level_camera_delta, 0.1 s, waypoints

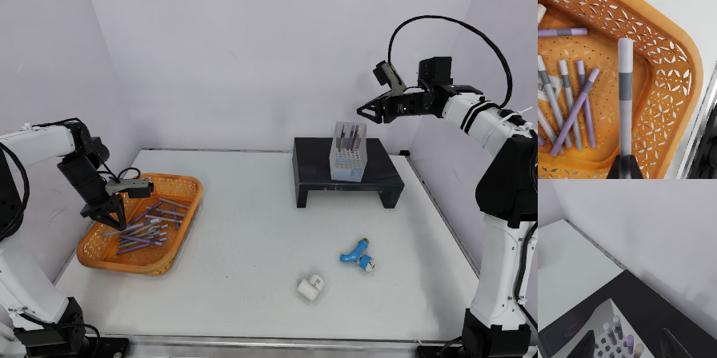R 283 361 726, -68 41 62, 68 2 73, 47. L -362 537 431, 33 92 -20, 28 -30 -91, 7. Camera 668, 1 66 75, 100 -1 0

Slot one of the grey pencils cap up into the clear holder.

R450490450489496506501 L540440540526488500493
